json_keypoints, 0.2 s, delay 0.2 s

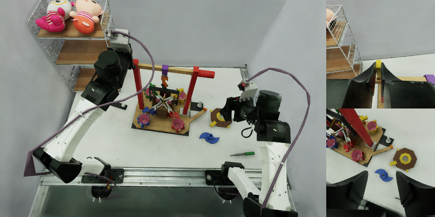R 230 -266 298, 77 31 -56, 32 -95 -8, 60. L 390 156 464, 99 -13 3, -13 -99 0, 10. Camera -160 31 953, 51 -2 -86, 1 -100 3
{"right": {"points": [137.6, -302.7, 364.7, 217.4, -228.2, 300.8, 242.6, -303.6, 294.3]}, "left": {"points": [271.4, 171.9, 461.1, 388.4, 141.3, 464.2, 392.3, 171.2, 464.1]}}

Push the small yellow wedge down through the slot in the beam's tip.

{"right": {"points": [137.6, -302.7, 364.7, 217.2, -227.9, 300.8, 242.7, -303.9, 294.2]}, "left": {"points": [272.1, 173.3, 456.7, 389.8, 147.7, 458.5, 392.4, 167.5, 458.6]}}
